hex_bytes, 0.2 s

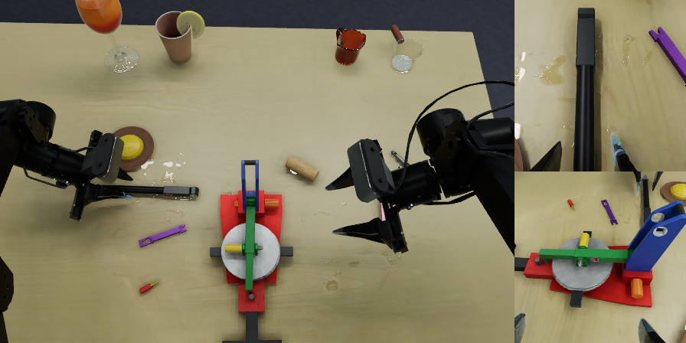R 118 594 216, -86 50 -11, -7 10 99, 69. L -246 722 305, 72 69 -6, -6 -2 -100, 32. Camera 746, 0 91 42, 100 0 0

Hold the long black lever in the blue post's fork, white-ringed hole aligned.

80080080080080080032C8037FE8518057FC80F9C9
